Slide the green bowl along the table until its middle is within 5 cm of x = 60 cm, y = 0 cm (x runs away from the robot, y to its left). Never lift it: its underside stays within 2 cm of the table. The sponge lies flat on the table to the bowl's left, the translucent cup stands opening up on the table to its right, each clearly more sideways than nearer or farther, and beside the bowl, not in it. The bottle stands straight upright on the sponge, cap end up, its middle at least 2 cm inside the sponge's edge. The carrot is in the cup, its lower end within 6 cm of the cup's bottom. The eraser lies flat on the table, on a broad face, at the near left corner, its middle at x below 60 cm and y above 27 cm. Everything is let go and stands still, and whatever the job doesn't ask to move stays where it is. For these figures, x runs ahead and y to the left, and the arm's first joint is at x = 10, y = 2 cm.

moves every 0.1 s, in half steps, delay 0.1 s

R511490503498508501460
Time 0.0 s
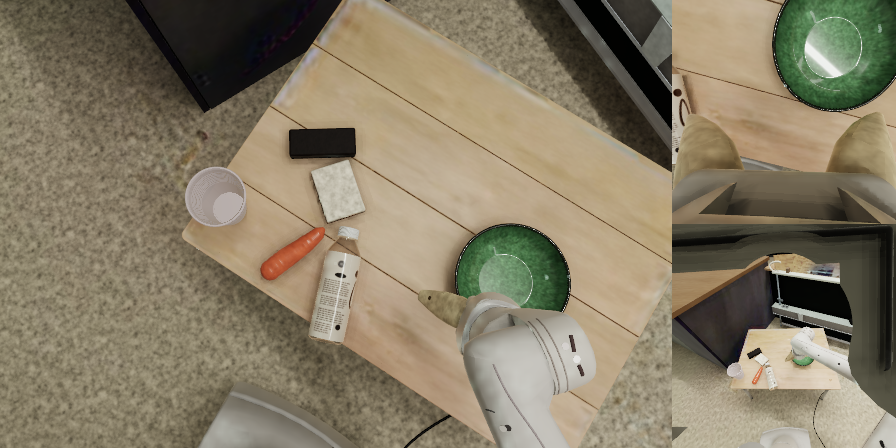C582 R550716244504599517595502470150e562627142

R524482504499514503460
R554496512499532505460
R581516514495548508460e508496528
R598534520492556510467e512504544
R609536523492562510484
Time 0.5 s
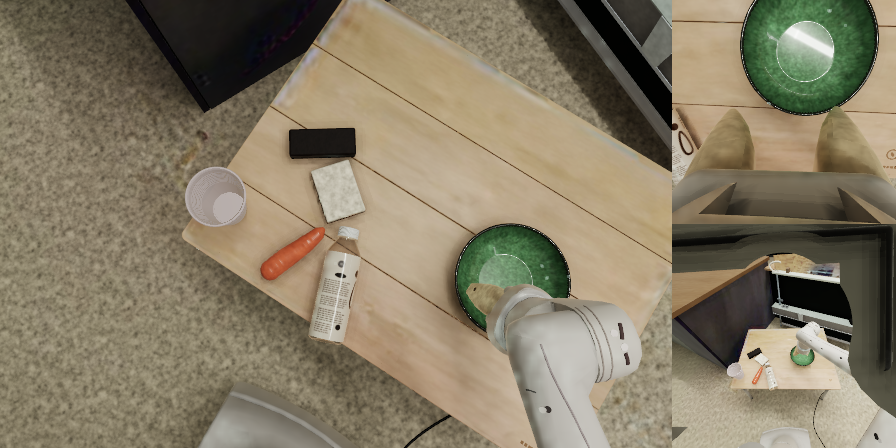C582 R563716247503599513583505444081e564627145

R608540524493564509500
R607542522492564507500
R608540524491562505500e514522571
R606542525491562505500e511522577
R603538524490560503500
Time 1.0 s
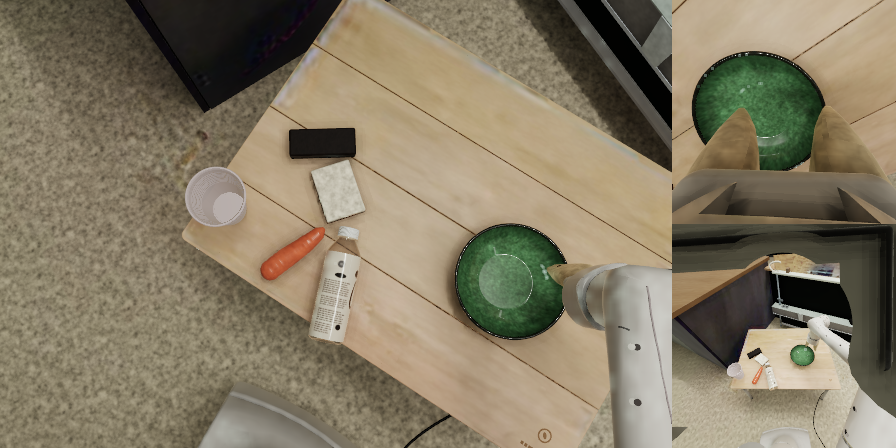C582 R592725253502600506536505407071e568634159

R592540522491556505500
R560544518495538503500
R531548512497522502500e503518540
R510530505498510501500e500500523
R506508499
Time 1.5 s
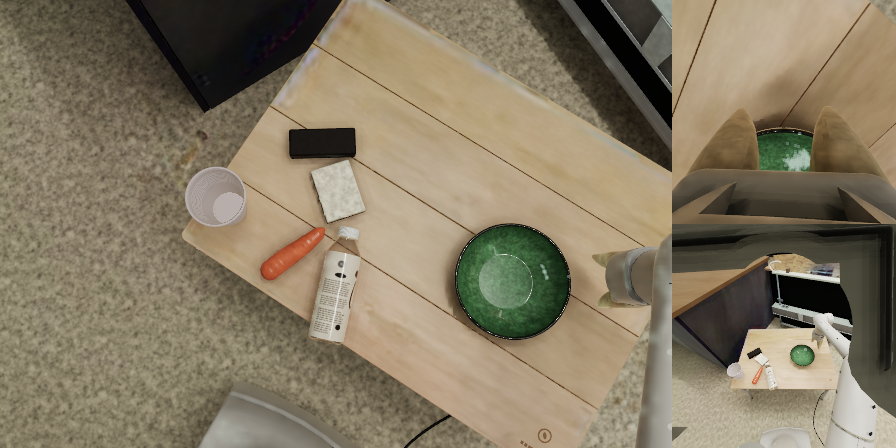C582 R608734257500600501500501400071e570642173

hold
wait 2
R496524500
R491550501
R477568497
R465568496
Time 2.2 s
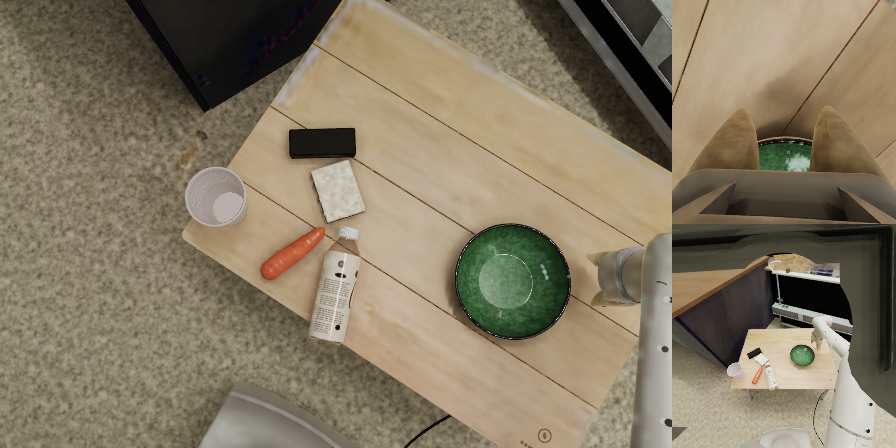C582 R607741257501600501499501400071e570643174

R443540499e498492497
R430514500e494474494
R426500500
R424498501
R424498501
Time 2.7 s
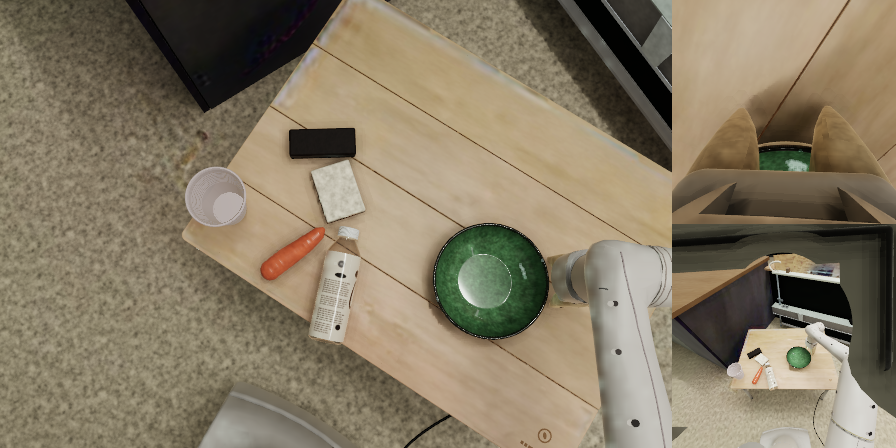C582 R594748257500600500498500400071e570642172

R425498503
R428500504
R429500503
R440498501
R447498501
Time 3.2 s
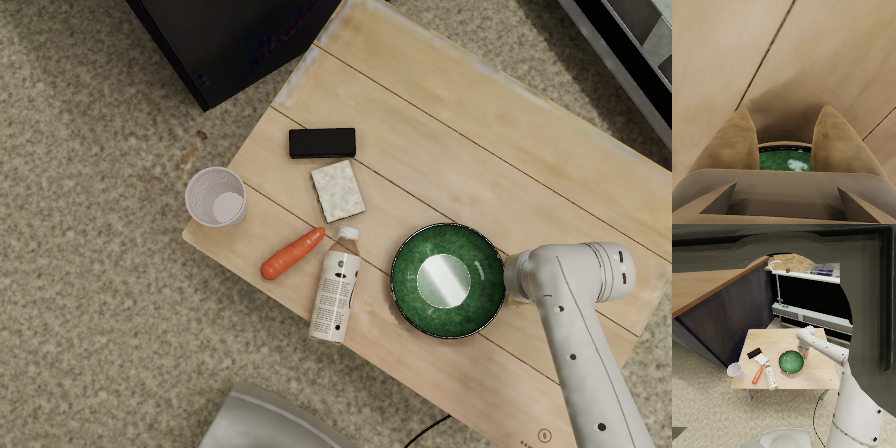C582 R574748257500600500498500400071e569638171

R459498501
R464500503
R480500502
R490500503
R497498502
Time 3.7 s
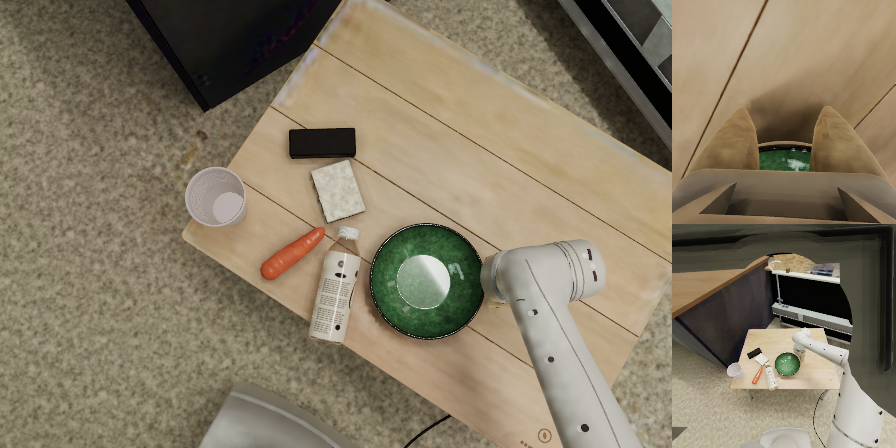C582 R566748257500600500499500400071e568636171

R497498502
R497498502
R497500502
R497500502
hold
R504480502
R508462502
R484442508
R455436511503502498500
R420432515503502498500
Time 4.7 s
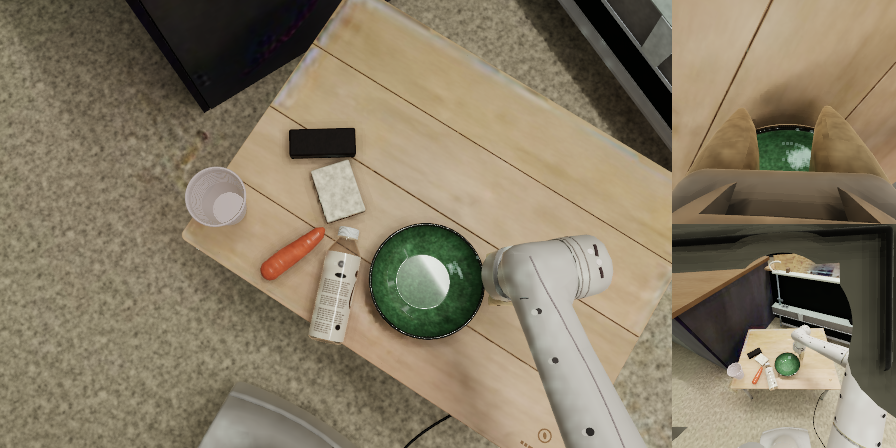C582 R565742258500600500499500400071e567633171

R404430515504502500500
R393438520506502499500
R390446519506502499500
R382460522504500500500
R381468523504500500500
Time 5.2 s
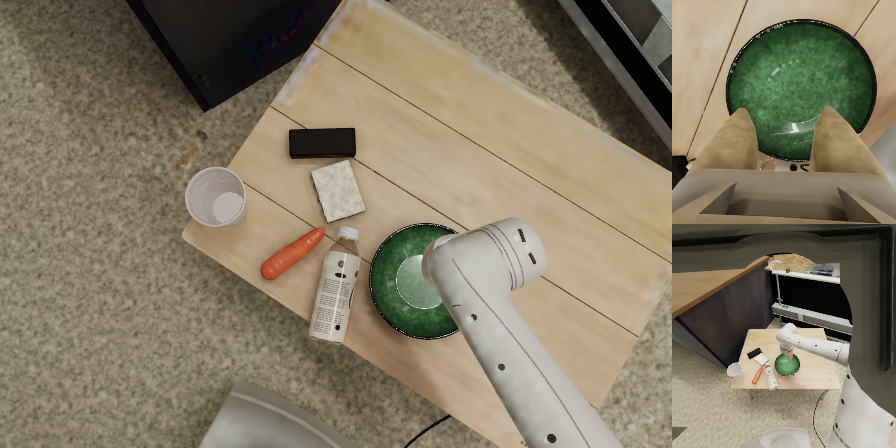C582 R537725262501600505495505400071e560622173

R378480522506500499500
R378486522506502499500
R378492522506500499500
R376494523506500499500
R375494521504500500500
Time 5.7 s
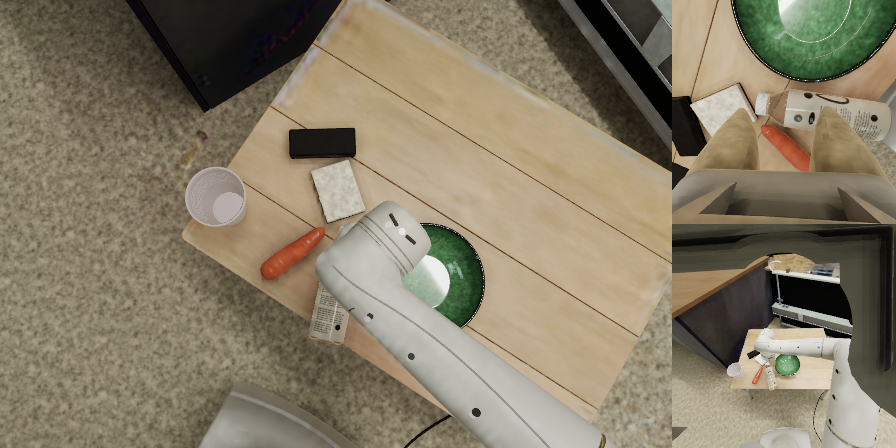C582 R506721268502600510491510401071e553618186

R373492522505500501500
R375490521506500499500
R375488521506500499500
R373482522506500499500
R375478521504500500500
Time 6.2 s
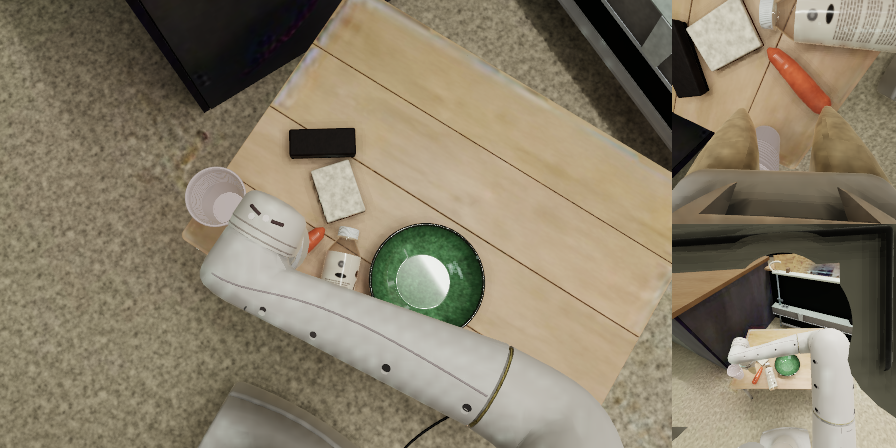C582 R474719273503599515488515402071e542618205

R384478521504500500500
R393480520504500500500
R423498516
R448512515503498501500
R482514509e480494517
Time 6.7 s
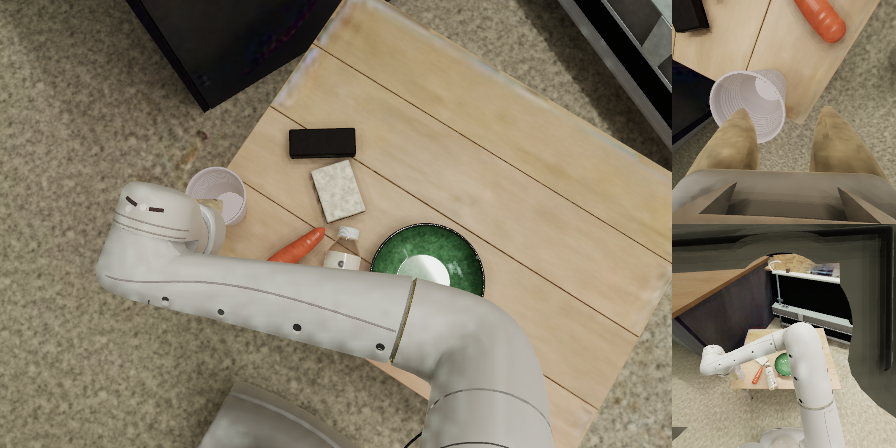C582 R448715277503598518488519402071e529618222

R498506504e490490503
R505500501
hold
hold
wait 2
R503522505500502500475
